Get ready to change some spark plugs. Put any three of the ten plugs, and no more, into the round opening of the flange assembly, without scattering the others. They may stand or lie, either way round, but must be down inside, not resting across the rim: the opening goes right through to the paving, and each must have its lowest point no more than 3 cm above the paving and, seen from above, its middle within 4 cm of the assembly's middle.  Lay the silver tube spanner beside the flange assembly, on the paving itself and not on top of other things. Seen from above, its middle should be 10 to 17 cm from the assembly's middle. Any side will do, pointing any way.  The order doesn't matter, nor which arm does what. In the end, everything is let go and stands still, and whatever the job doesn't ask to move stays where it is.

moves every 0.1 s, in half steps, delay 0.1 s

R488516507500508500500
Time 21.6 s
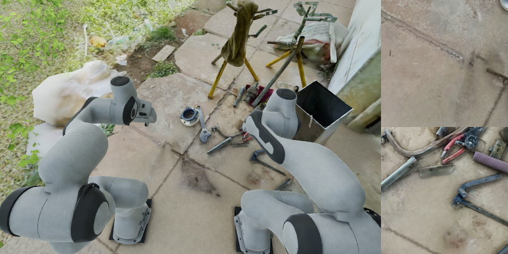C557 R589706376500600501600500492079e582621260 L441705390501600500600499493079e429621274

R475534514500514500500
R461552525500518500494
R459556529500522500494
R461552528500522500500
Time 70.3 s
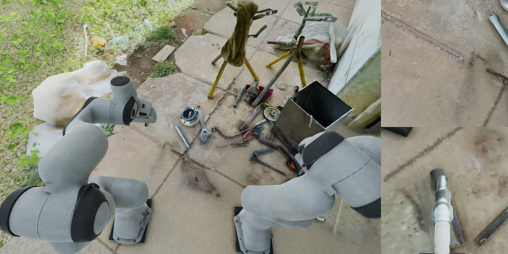C557 R647752342474596491467500595010e599615296 L441705390501600501600499493079e429621274

R452498549505478491500
R452500549505480491500
R451498548504482492500
R451498548504484495500
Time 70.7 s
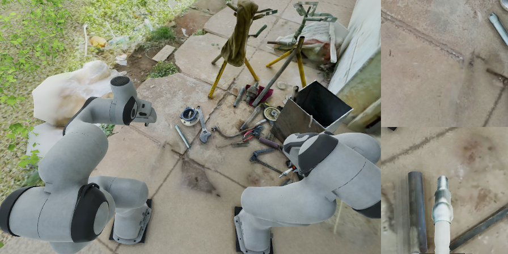C557 R637751353482598491452500588010e596615295 L441705390501600501600499493079e429621274

R451498548502484496500
R451498548502484496500
R449498549504486495500
R449496549505486496500
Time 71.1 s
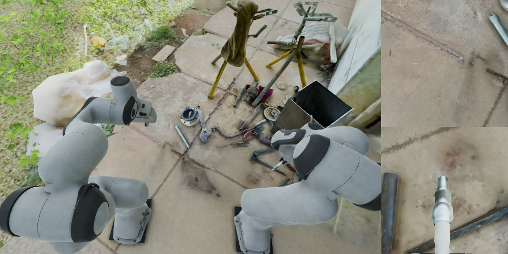C557 R627751363487599490442500581010e594615297 L441705390501600501600499493079e429621274

R450496546505484496500
R448496547505484496500
R450496546504484495500
R448494547502482496500
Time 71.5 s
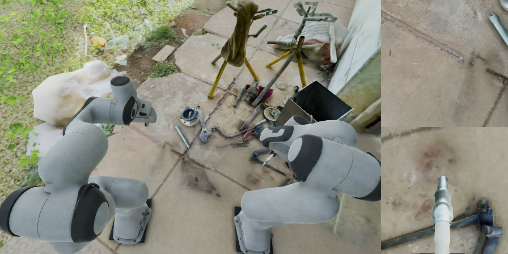C557 R616749372491599492432500573010e592615300 L441705390501600501600499493079e429621274

R448494547505480496500
R450494546505482496500
R449494545505482496500
R449492545505482496500
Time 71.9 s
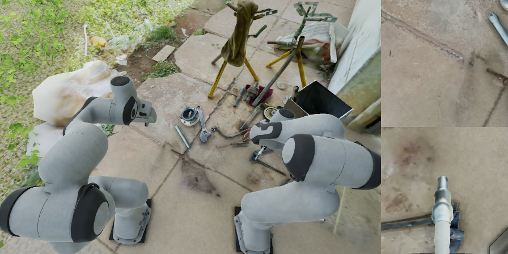C557 R605748382495600494422500562010e590615304 L441705390501600501600499493079e429621274

R447492546505480496500
R447494543506482498500
R449492545506482498500
R449492545506482498500
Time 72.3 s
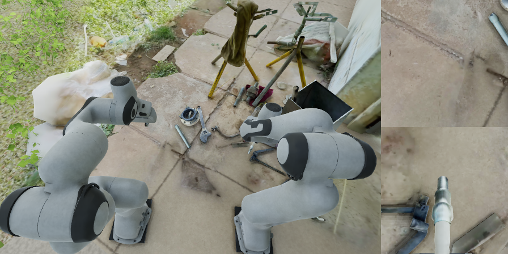C557 R594746391498600497414500550010e587615307 L441705390501600501600499493079e429621274

R447490546503482498500
R447492546503482498500
R449492545504482499500
R447492543506482498500
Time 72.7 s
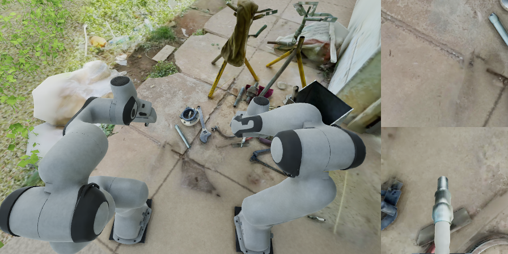C557 R582744400500600500408500538010e584616312 L441705390501600501600499493079e429621274

R447490543506484498500
R446490544506484498500
R449492545504482499500
R449492545504480499500
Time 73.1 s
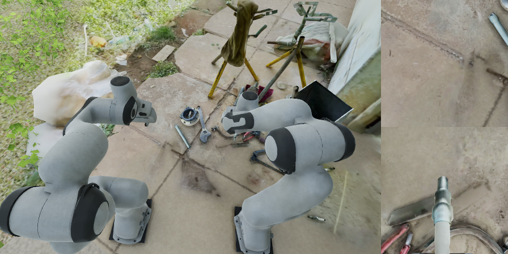C557 R571741409501600505403500526010e581617316 L441705390501600501600499493079e429621274

R449492545504482499500
R446490544504482499500
R446490544507482500500
R447492546507482500500
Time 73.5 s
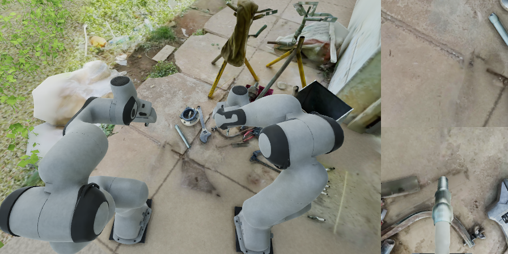C557 R560739418501600509401500512010e578619322 L441705390501600501600499493079e429621274

R449492545510480500500
R447492546511478501500
R446490544513478500500
R446492544513478500500
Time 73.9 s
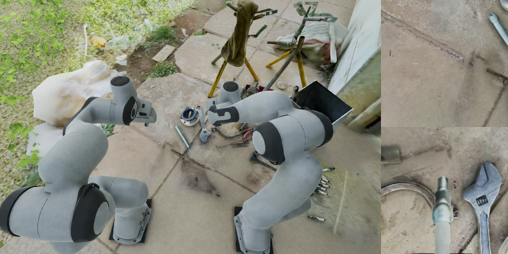C557 R548737428499599516400500496010e575622327 L441705390501600501600499493079e429621274

R445492547514478502500
R447492546512480503500
R447494546512480503500
R444494546512478503500
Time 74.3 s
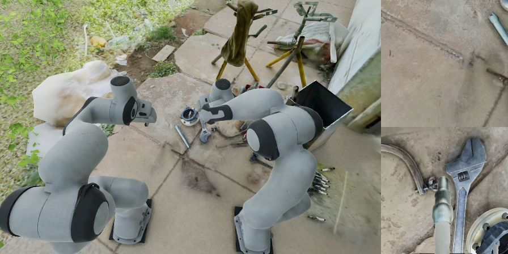C557 R537735437495597525402500480010e572625332 L441705390501600501600499493079e429621274

R446496544512478503500
R447498546511478504500
R445498547512478506500
R444502548513478507500
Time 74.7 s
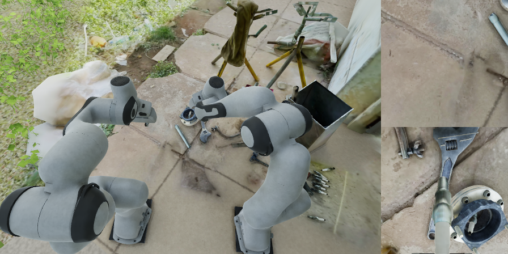C557 R525734446488594532407500464010e569629338 L441705390501600501600499493079e429621274

R444506546510476507500
R446506544510478507500
R451504545510480507500
R457504536508484507500
